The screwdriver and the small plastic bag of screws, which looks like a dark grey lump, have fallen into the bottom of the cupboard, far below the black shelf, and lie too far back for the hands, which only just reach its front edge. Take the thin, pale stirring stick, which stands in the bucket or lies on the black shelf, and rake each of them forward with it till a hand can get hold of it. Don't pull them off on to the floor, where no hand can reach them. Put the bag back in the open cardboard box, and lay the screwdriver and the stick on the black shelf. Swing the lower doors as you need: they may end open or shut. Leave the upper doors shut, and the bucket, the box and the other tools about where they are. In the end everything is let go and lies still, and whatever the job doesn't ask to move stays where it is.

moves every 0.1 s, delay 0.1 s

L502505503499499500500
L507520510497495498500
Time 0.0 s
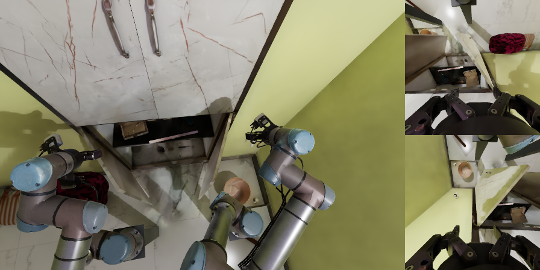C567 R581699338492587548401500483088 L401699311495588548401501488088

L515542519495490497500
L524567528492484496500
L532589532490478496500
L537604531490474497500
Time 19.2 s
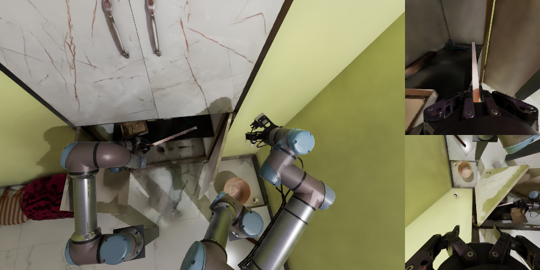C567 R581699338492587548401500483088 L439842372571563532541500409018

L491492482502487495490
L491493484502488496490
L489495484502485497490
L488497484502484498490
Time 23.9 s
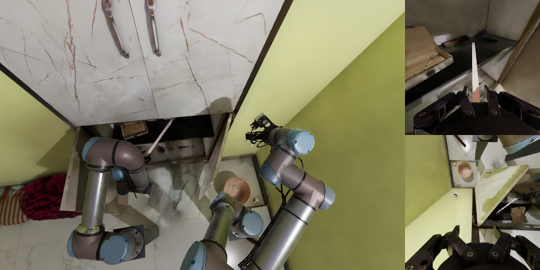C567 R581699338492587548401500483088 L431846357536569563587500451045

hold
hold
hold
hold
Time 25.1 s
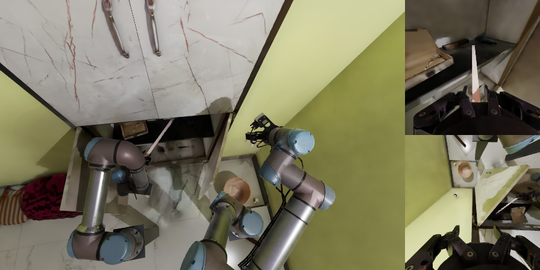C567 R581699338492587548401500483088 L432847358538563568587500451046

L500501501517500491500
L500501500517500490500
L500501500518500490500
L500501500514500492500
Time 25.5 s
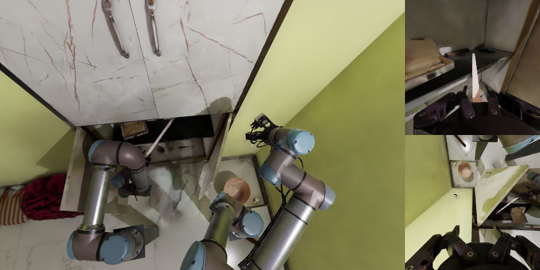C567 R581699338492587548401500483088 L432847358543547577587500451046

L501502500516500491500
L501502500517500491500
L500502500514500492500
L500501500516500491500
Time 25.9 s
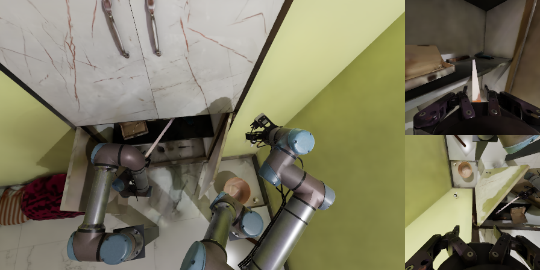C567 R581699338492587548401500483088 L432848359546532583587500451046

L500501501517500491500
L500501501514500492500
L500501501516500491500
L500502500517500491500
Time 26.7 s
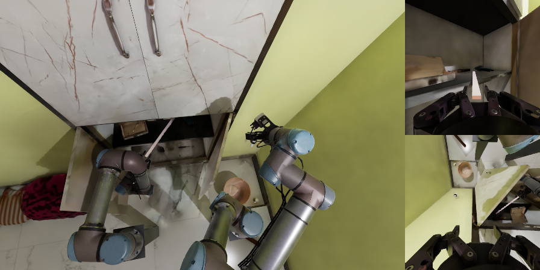C567 R581699338492587548401500483088 L432848359549503587587500451046

L500500500503500498500
hold
hold
hold
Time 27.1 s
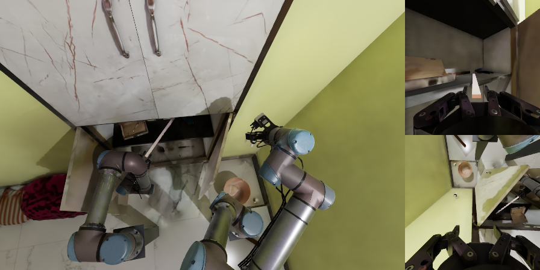C567 R581699338492587548401500483088 L432848359549500587587500451046

hold
hold
hold
L500500500500500500460
L500500500500500500460
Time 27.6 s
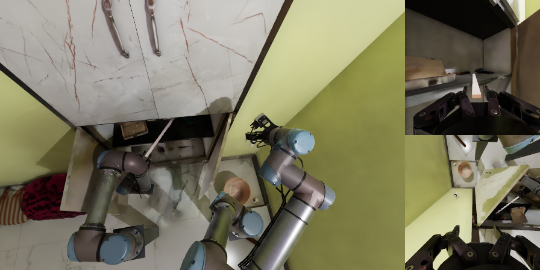C567 R581699338492587548401500483088 L432848359549500587587500451046

L500500500500500500460
hold
L500500500500500500463
L500500500500500500478
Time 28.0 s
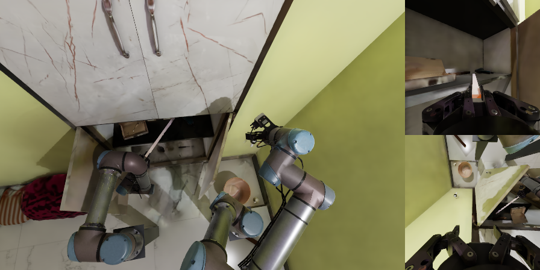C567 R581699338492587548401500483088 L432848359549500587587500451021

L500500500500500500481
L500500500500500500481
L500500500500500500481
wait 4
L500495500
L500490500
L500485500
L500481501
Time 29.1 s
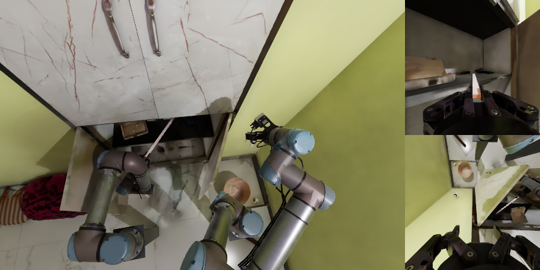C567 R581699338492587548401500483088 L432847359549500587587500451020

L500479500
L500479500
L500483500
L500488501
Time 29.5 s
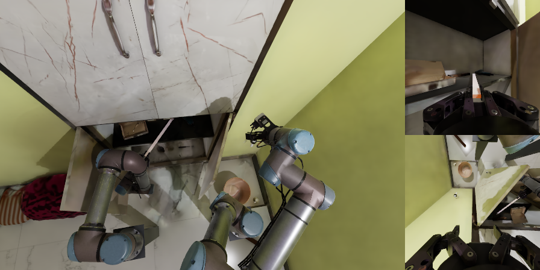C567 R581699338492587548401500483088 L432843359549500587587500451020

L500493501
L500496501
L500497500
L500498500
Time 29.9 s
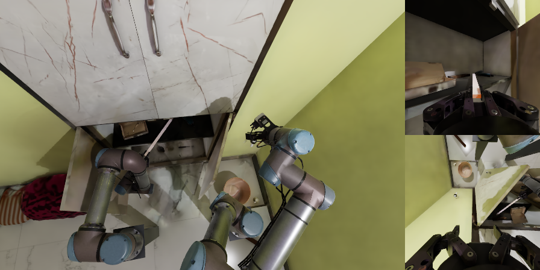C567 R581699338492587548401500483088 L432842359549500587587500451020

hold
hold
hold
hold
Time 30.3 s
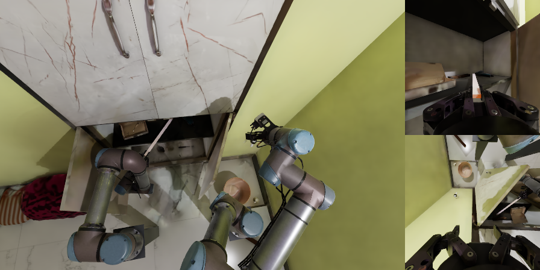C567 R581699338492587548401500483088 L432841359549500587587500451020

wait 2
L500499500500500501490
L502495501500500504490
L504489501500501508490
L507482501500501513490
L510475500500502519490
L512468498501503524490
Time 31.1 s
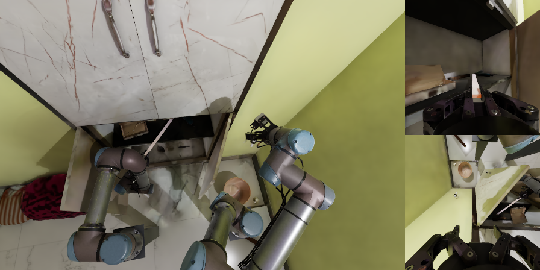C567 R581699338492587548401500483088 L433838359549503587587506451020

L514461495501505528490
L515456489502506532490
L516452483502508535490
L516450475502510537490
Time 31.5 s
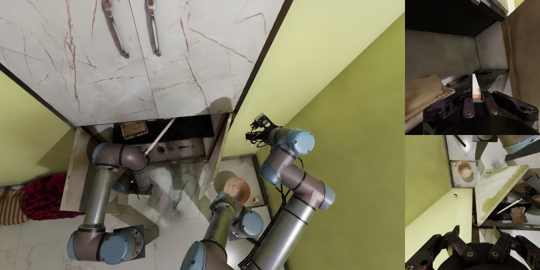C567 R581699338492587548401500483088 L437828358551514585581528448020

L516448468502512539490
L515448460503514540490
L513449453503516540490
L511452446503518539490
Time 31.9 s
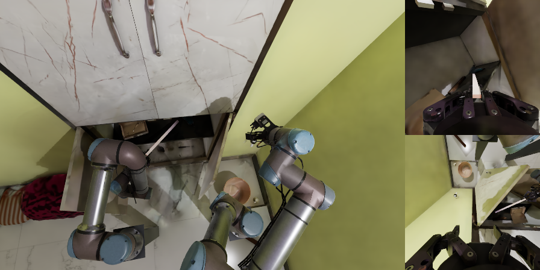C567 R581699338492587548401500483088 L440817351552527581565550442020

L509455442503519537490
L507459439503519535490
L505463439503519532490
L503469442503518528490
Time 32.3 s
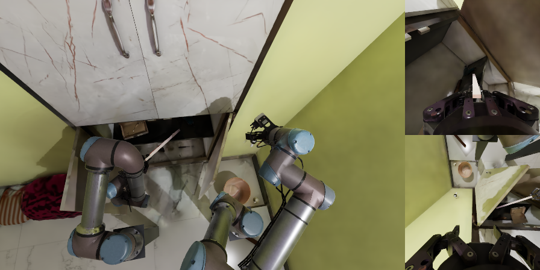C567 R581699338492587548401500483088 L442806338553542574537568436020

L501474447502516524490
L500480456502513519490
L499486467501510514490
L499491478501507509490
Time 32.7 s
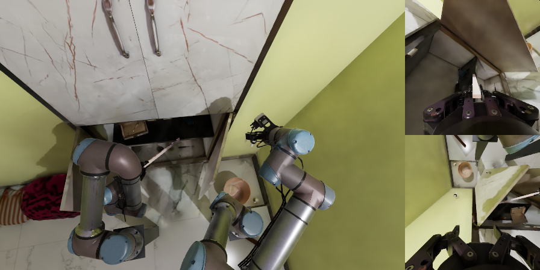C567 R581699338492587548401500483088 L443798324552552568511575435020

L500495488500504505490
L500498494500502502490
L501500497
hold
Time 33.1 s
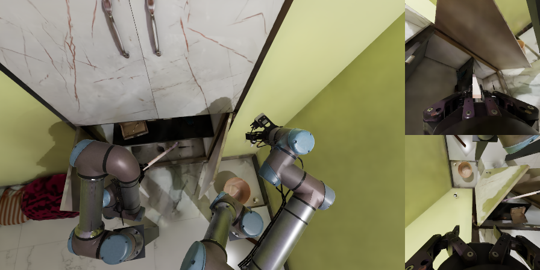C567 R581699338492587548401500483088 L442797321552554566506575435020

hold
L500506501500501502490
L500520506500503505490
L499542514500507511490
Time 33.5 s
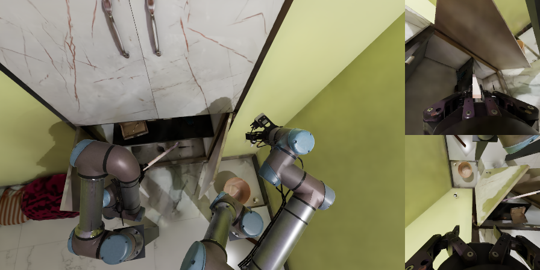C567 R581699338492587548401500483088 L443798321553554566505575435020

L498568522499511516490
L497594527499515522490
L495617529499520526490
L493634526499524528490
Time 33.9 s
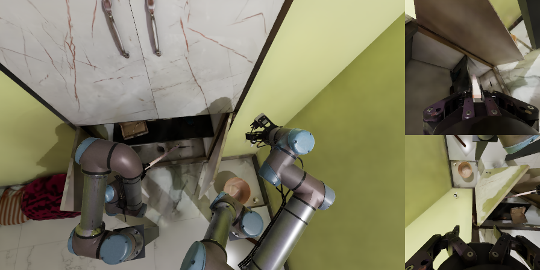C567 R581699338492587548401500483088 L443815326551562560487575435020

L493607519499519522490
L492613513498521522490
L490615508498523521490
L489621503497525522490
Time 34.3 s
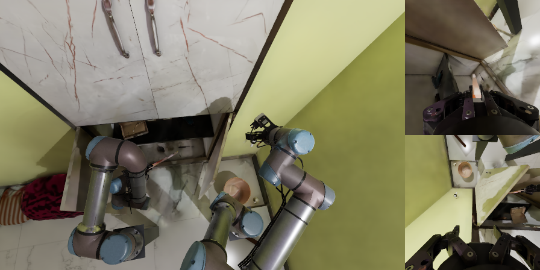C567 R581699338492587548401500483088 L441840331548571552464570438020

L489619498497525520490
L490605495497522517490
L491581494498517513490
L494553495499511508490
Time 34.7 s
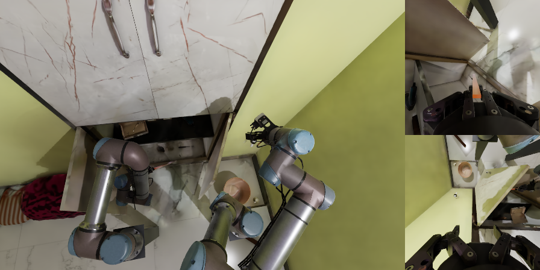C567 R581699338492587548401500483088 L439870331544580540439560448020

L496532497499507505490
L497517499499503502490
L498508500
L498504500
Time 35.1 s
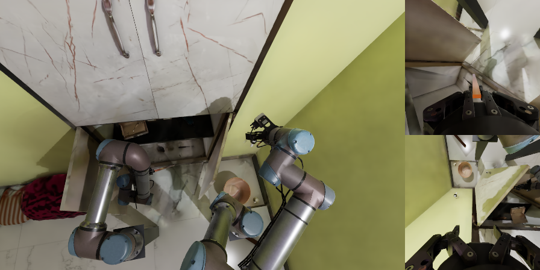C567 R581699338492587548401500483088 L438877330543582537434557451020

L499502500
hold
hold
L499502503501501501490
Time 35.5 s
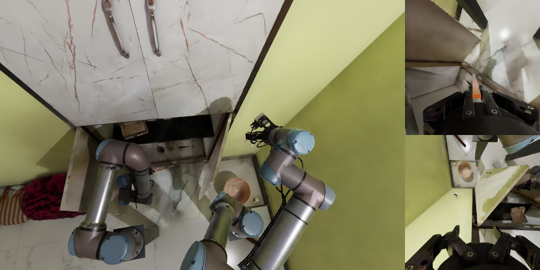C567 R581699338492587548401500483088 L438878330543582537434557451020

L497507510503504503490
L495516520506508507490
L491526533510513511490
L488535545513517515490
L484543557516522519490
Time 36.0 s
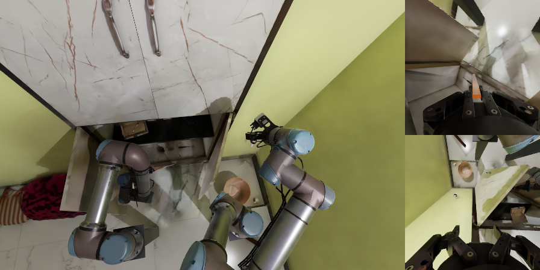C567 R581699338492587548401500483088 L437882334542583538429555457020

L481548567518525523490
L479550574519528526490
L477550579519530528490
L475549580519531529490
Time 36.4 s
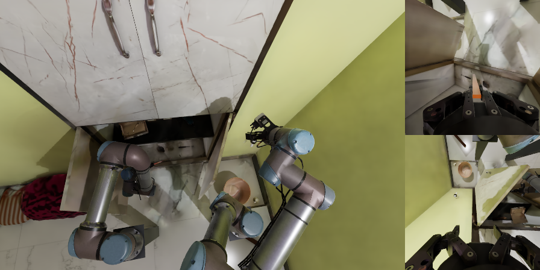C567 R581699338492587548401500483088 L433893349535584542413546481020

L475545579517531530490
L475540576516530529490
L476534570514528527490
L479528561511524524490
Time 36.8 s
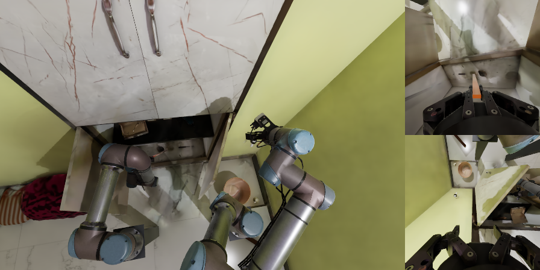C567 R581699338492587548401500483088 L427904368526584547404524510020

L482522550509520520490
L486515537506515515490
L491510523504509510490
L495505513502505506490
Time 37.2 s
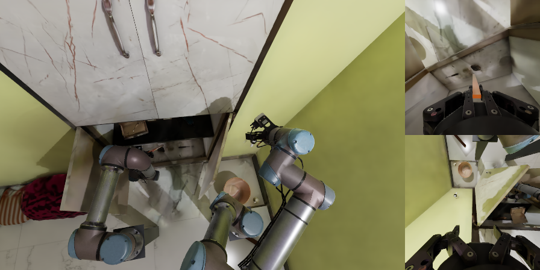C567 R581699338492587548401500483088 L423910382520584550405505530020

L497503507501503503490
L499501503
hold
hold
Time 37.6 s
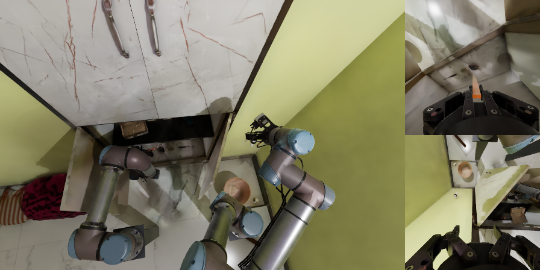C567 R581699338492587548401500483088 L422911384519584550405502532020

hold
hold
L505501502500499502490
L511502504499498503490
L516503505498497505490
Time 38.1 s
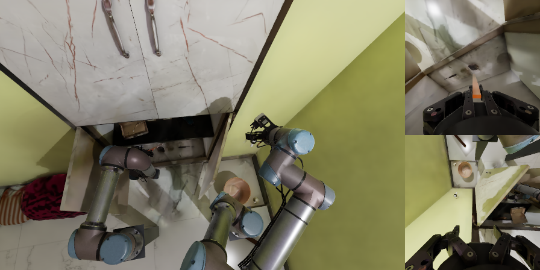C567 R581699338492587548401500483088 L422911384518584550405501532020

L520504506497496506490
L521504506497496506490
L523503508498496507490
L523502508498496507490
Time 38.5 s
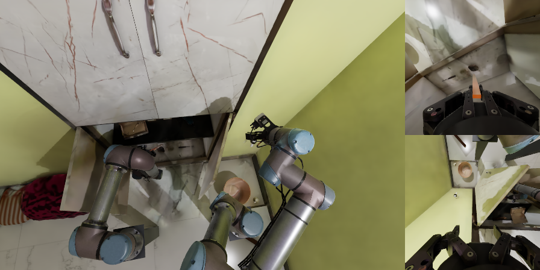C567 R581699338492587548401500483088 L427913385512586549404497529020

L521502507498497506490
L521503507498497506490
L522504506499497506490
L522505506499497506490
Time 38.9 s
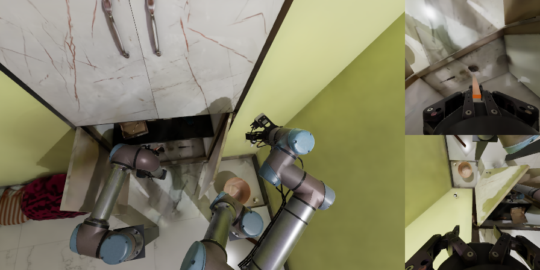C567 R581699338492587548401500483088 L432914386506588547404492527020

L523505505499497507490
L522506504499497506490
L521508502498497507490
L521509501498497507490
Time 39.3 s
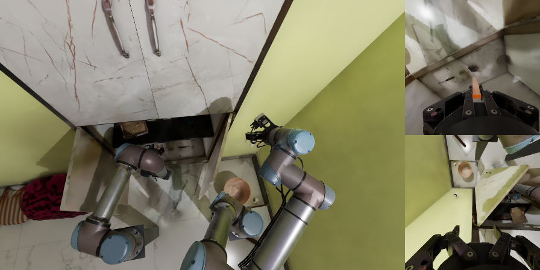C567 R581699338492587548401500483088 L436915387501588547404488525020

L519509500498497507490
L514506497497498506490
L510503495497499505490
L504499492496502504490
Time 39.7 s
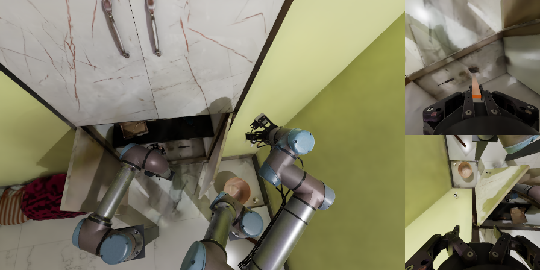C567 R581699338492587548401500483088 L441917387495589545404483523020

L500496491495504504490
L498495492496504503490
L497494493496506503490
L496495493497506503490
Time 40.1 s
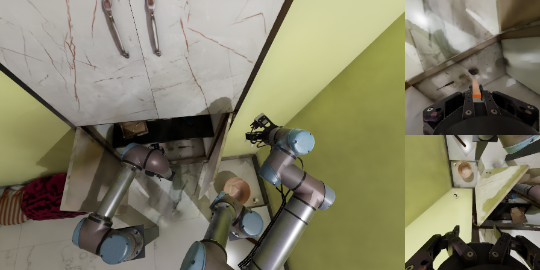C567 R581699338492587548401500483088 L441917385493590542405481526020

L496495493497507503490
L495495493497506502490
L496495493497506502490
L496495494497506502490
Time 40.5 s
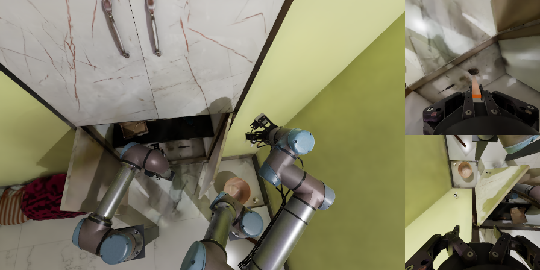C567 R581699338492587548401500483088 L440916383493592540408479532020

L496495494497505502490
L497496496498504502490
L497496496498504501490
L497496496498504501490
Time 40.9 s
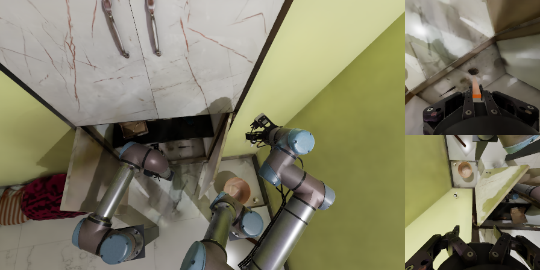C567 R581699338492587548401500483088 L439916381493592538409478536020

L498496496498504501490
L498497497498503501490
L498497497499503501490
L498497497499503501490
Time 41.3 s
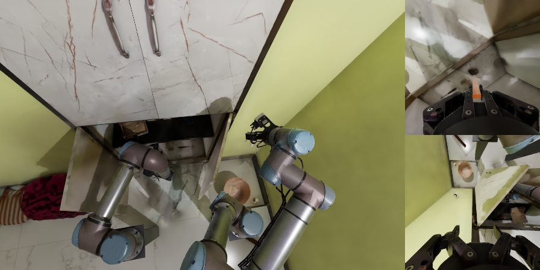C567 R581699338492587548401500483088 L438915380493593537411478540020

L498497497499503501490
L499497498
L499497498
L499497498499502501490
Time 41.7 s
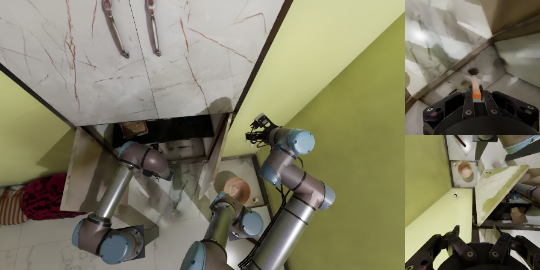C567 R581699338492587548401500483088 L438915379493593536412477542020

L499497498
L498497498499502501490
L498497498499503501490
L498497498499503501490
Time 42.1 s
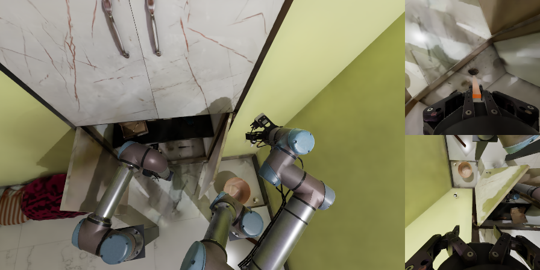C567 R581699338492587548401500483088 L437915379493593535413477543020

L499497498
L499498499
L500498500
hold
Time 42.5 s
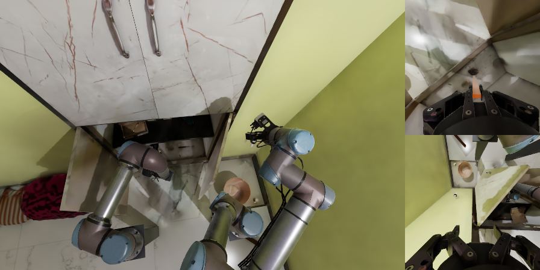C567 R581699338492587548401500483088 L437914378493594535414477546020

L500498501
hold
hold
hold
hold
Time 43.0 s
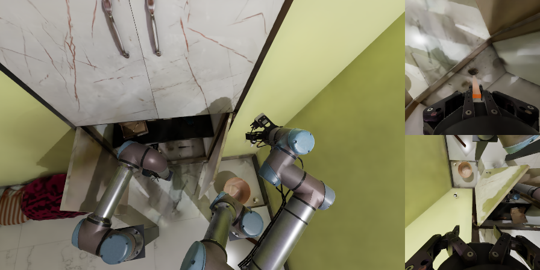C567 R581699338492587548401500483088 L437914378493594535414477546020

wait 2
L499500497498502501490
L499500495497503502490
L498499492496506503490
L497499491495507504490
L496499489495508505490
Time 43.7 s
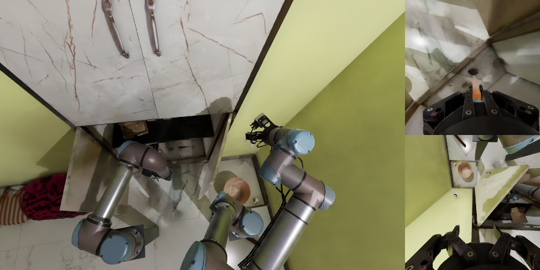C567 R581699338492587548401500483088 L436914377493594533416476549020

L496498489496508504490
L496498489496507504490
L496498490497506504490
L497498490497506503490
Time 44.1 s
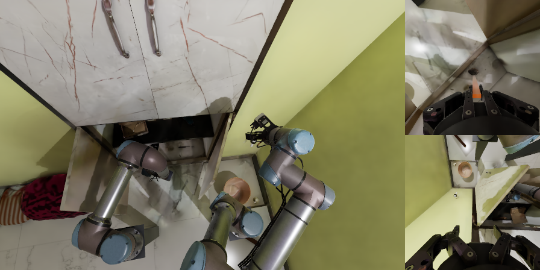C567 R581699338492587548401500483088 L435913375492595530420476554020

L497499491497505503490
L498499492498505503490
L498499494498504502490
L499499494499504502490
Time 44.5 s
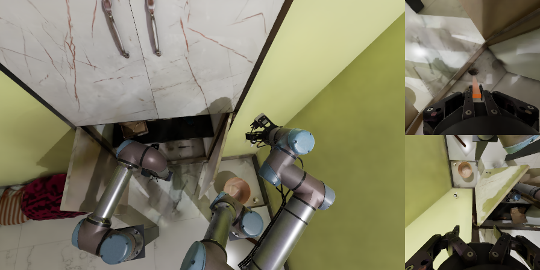C567 R581699338492587548401500483088 L435913372490595528423475559020

L499499495499504502490
L499499495499504502490
L499499495499503502490
L499499496499503502490
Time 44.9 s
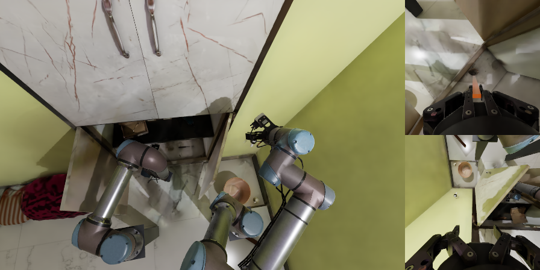C567 R581699338492587548401500483088 L434913371490596528425474561020

L499499496499503502490
L499500496499503501490
L500500496
L500500496499502501490
